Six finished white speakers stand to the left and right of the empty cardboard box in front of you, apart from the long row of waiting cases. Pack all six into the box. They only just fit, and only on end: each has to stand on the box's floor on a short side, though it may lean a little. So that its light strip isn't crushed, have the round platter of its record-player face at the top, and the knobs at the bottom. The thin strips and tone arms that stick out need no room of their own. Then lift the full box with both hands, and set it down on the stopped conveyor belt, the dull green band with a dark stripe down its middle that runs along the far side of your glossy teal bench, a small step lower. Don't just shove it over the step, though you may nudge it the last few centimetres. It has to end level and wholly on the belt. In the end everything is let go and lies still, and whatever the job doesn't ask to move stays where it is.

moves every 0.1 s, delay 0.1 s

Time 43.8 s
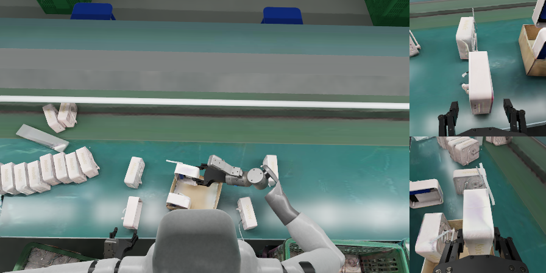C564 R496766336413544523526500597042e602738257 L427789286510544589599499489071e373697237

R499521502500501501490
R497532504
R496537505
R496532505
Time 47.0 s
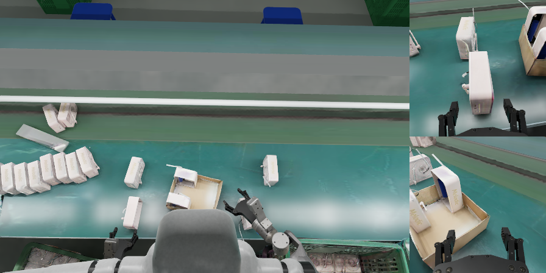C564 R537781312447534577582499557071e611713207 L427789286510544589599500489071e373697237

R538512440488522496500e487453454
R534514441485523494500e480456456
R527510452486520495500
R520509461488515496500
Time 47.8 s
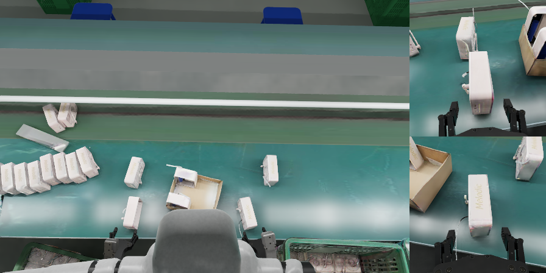C564 R555787284484557580598500520071e603692188 L427789286510544589599500489071e373697237

hold
hold
R500505505
R500511511
R499516518
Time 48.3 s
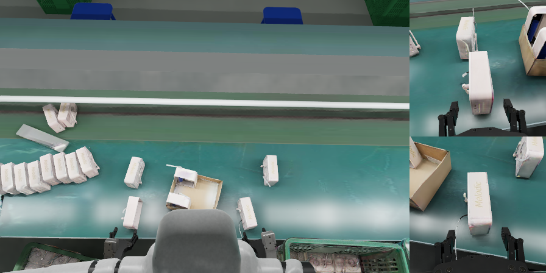C564 R555789285484558580598500519071e603695189 L427789286510544589599500489071e373697237

R498519521
R498516518
R498511514
R498506507501500500460e501510505
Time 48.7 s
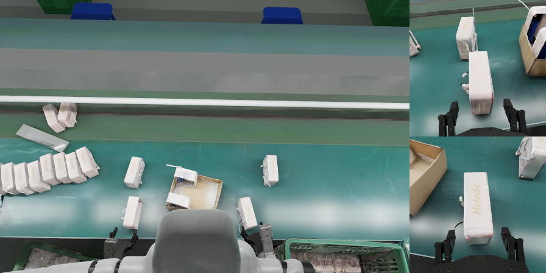C564 R554795291484558580598500519071e602703190 L427789286510544589599500489071e373697237

R499501503501500500460e503504504
R500500500500500500460
R500500500500500500460
R500500500500500500460
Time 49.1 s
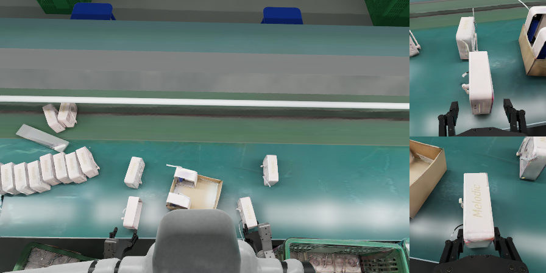C564 R554796292484557580598500519042e602705191 L427789286510544589599500489071e373697237

R500500500500500500460
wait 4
R499491502501499500490
R499481503502499499490
R495468513511494496490
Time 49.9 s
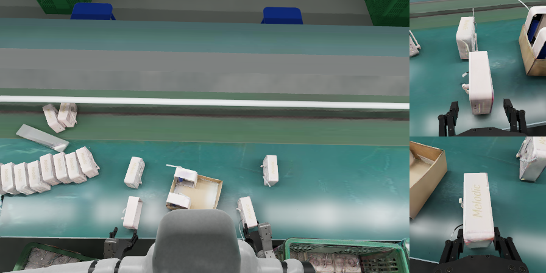C564 R554794292484557581598500520042e603704191 L427789286510544589599500489071e373697237

R491460521519488493490
R489459528526484490490
R487460533531482488490
R487464534532481487490
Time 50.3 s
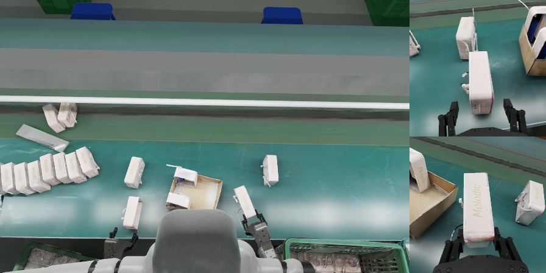C564 R550776303471529591590475536042e606705195 L427789286510544589599500489071e373697237

R487467534532481487490
R487470531532481486490
R486471529532481485490
R485475525532480483490
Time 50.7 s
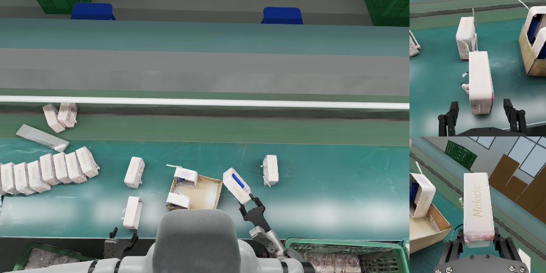C564 R543764315447497585569440540042e608716204 L427789286510544589599500489071e373697237

R484477522532480483490e496532528
R485480518532480482490e495530530
R486480517532481482490
R486482515531482481490
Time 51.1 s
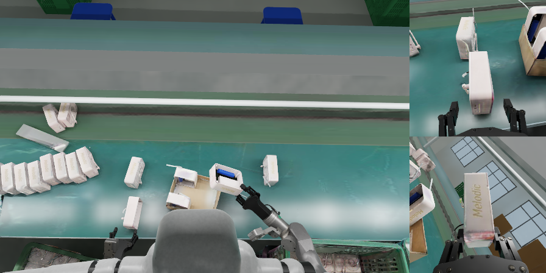C564 R537757320424483562541413527042e608726214 L427789286510544589599500489071e373697237

R485483513531482480490
R485485510531481480490
R485486508531481480490
R485487507531481479490e515490548
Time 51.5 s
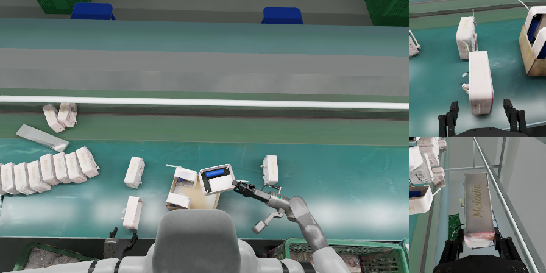C564 R529752323404491527505401487042e610730232 L427789286510544589599500489071e373697237

R484488506531481478490e516484548
R484489506531481477490
R483488506531481478490
R484488507530482478490
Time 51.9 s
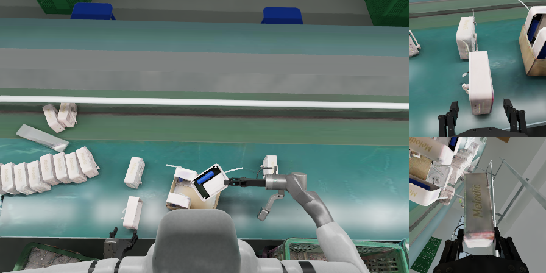C564 R523750325402520502482418446042e615726249 L427789286510544589599500489071e373697237

R484489507530483477490
R485492507529484476490
R486493507529486475490e502477535
R490497509528489474490e503475531
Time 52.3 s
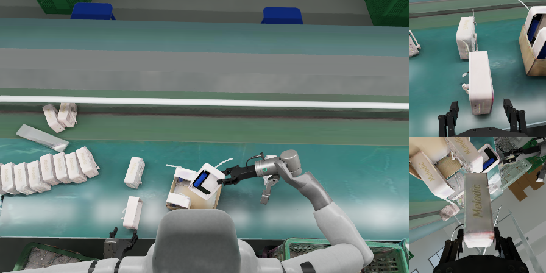C564 R518749328416555497474454415042e615720263 L427789286510544589599500489071e373697237

R494501509527491473490
R495502508522494478490
R493500506518495483490
R495501504512497488490e499482517
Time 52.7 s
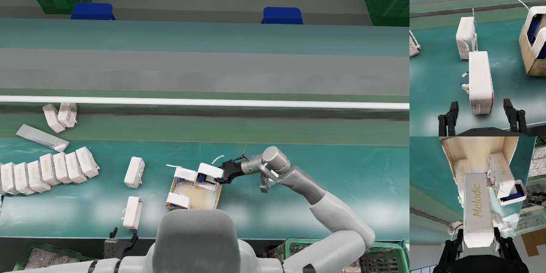C564 R517751331440579511471492404042e616713272 L427789286510544589599500489071e373697237

R495499502508497493490e502481513
R500499502505498496490
R499498501
hold
